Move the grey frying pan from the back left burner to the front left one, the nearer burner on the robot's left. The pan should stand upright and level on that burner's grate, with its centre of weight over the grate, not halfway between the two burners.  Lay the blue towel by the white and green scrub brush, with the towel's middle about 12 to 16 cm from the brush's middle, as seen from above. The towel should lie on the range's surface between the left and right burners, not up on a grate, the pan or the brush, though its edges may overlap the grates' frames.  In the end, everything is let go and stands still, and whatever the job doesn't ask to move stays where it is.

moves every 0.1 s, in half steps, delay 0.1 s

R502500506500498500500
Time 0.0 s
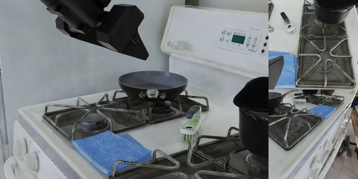C517 R497530401563566541556499417087

R508500520496490502500
R516500543493482503500
R523504564491472504500
R528512582492466506500
R531518595490460506500
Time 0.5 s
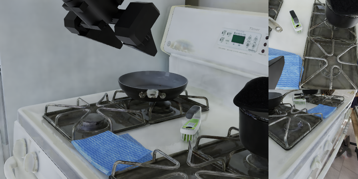C517 R501531413553570548569497428086

R530528607490456506500
R527536612490454506500
R523546612492454508500
R515554609494456507500
R509556600495458504500
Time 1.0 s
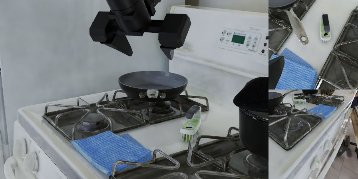C517 R507542441527577558592498460086

R505556589497462503500
R500550572498468505500
R498540553500478504500
R500524530501486502500
R501510513
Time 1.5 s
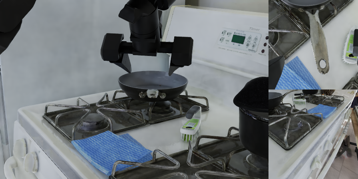C517 R506554457510579561599501483086

hold
hold
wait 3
R505514517502500499500
R514546559510496498500
R516572591514492498500
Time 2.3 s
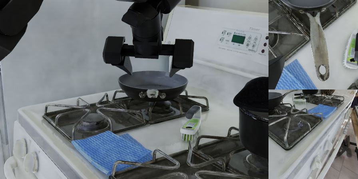C517 R508557462510577563599500485086

R511566578513494499500
R502534536506496500500
R499504509
R502498499
hold
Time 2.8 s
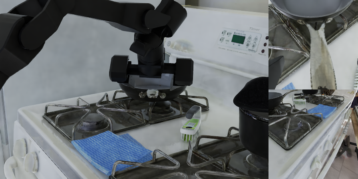C517 R509566472507573568599501488086

hold
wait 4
R501508508500500500489
R500516515500500500489
R502522521500500500484
R502522521500500500493
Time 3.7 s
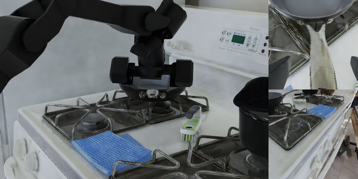C517 R509569475507573568599501489069

R504522520500502500483
R504520520
R503512512500500500494
R501508508
R501506508500500500493
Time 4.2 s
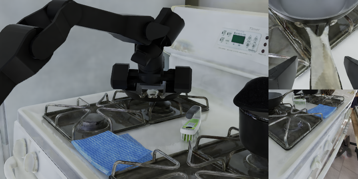C517 R509573478507573568599501488051

R502504506500500500460
R501502502500500500460
R502500499500500500470
R501502497500500500486
R502502499500502500486
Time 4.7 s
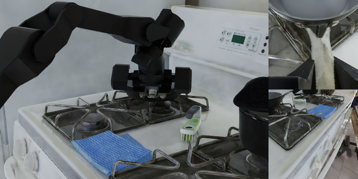C517 R509574479507573568599501489015

R501502497500502500486
R498490496504502498490
R497476497508504499490
R496470495508504499490
R492464497510504498490
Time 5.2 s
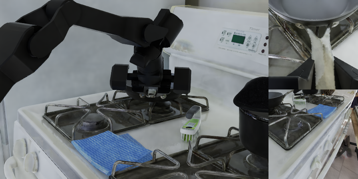C517 R509572478509571569599501486015

R493462499512504497490
R493460499514504496490
R494452500514504496490
R494462502509502496490
R497476503507500497490
